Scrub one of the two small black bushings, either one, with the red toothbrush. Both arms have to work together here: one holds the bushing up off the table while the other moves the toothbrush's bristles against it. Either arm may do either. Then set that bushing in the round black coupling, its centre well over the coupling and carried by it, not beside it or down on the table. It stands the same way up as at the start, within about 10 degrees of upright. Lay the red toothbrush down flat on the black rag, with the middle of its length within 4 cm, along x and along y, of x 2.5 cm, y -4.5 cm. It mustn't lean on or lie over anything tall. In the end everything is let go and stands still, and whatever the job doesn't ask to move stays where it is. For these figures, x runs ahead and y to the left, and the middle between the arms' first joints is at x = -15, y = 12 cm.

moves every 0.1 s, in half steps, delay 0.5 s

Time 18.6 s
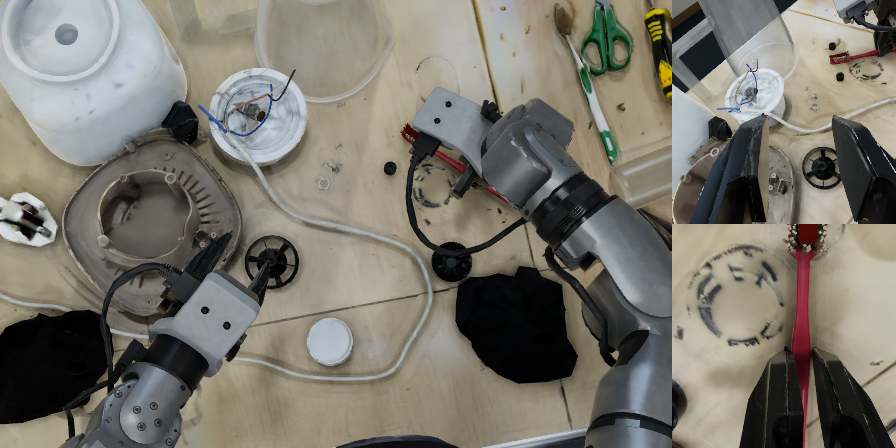C579 R536742313484599507556503583010e558680272 L483699285543539581580525445036e433687216

R485462504505516511500 L518510504506498501500
R485466504510528515490 L519508506506496501500
R481464504512534519490 L521508507508496499500
R477460503514534522504 L519512506506496503500
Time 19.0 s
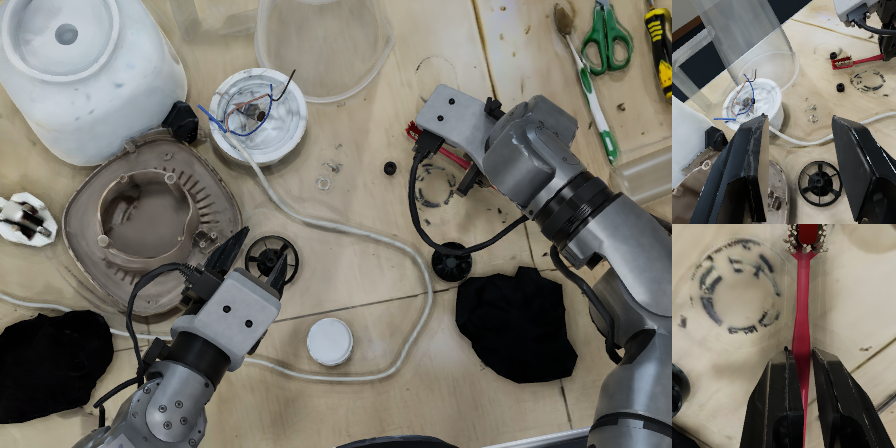C579 R537738312486599507557502582010e559679272 L486701286541537584581527448036e434691219

R475458505514534522500 L519512506508496503500
R477456505516536522490 L519510506508498503500e512512519
R479456506514536522490 L519510506508498503500e510510517
R476456501513534524504 L521508507508498501500
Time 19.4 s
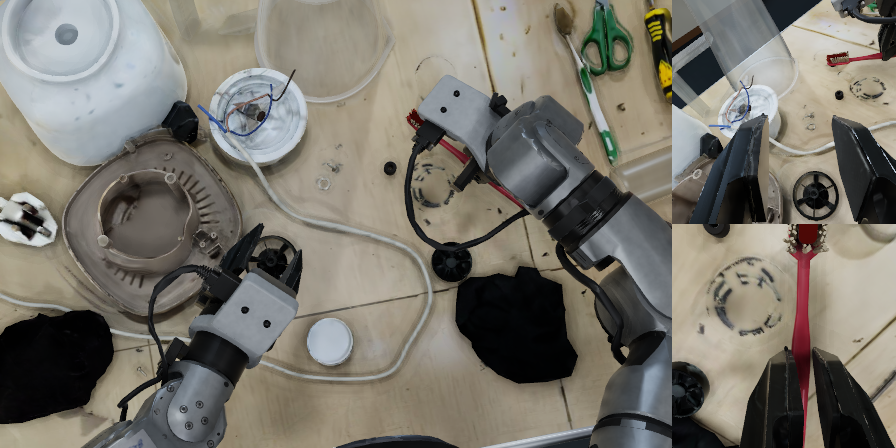C579 R536734312482598513567502574010e560680271 L489701287540533586582528451036e436693222

R472458501513532524490 L523508507508496501500
R472458499513532526500 L523506507508496501500
R471454503513532526504 L523506507508496501500
R477452505515534524500e512520481 L521510507508498501500
